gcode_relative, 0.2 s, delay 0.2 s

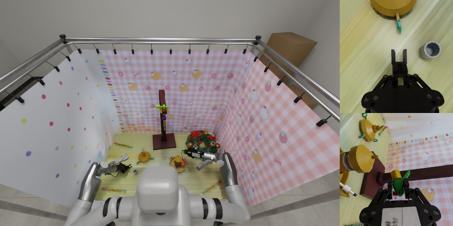R 392 -165 203, 29 94 -17, 27 9 96, 20. L 324 315 54, 37 -43 -83, -77 -64 -1, 8. Camera -113 -31 1173, 69 0 -72, 0 -100 1

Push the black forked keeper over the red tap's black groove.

T1 G91 G1 X-9.9 Y27.0 Z6.2 A-8.4 B-6.4 C7.4 S7.4
T2 G91 G1 X0.0 Y0.0 Z0.0 A0.0 B0.0 C0.0 S0.0
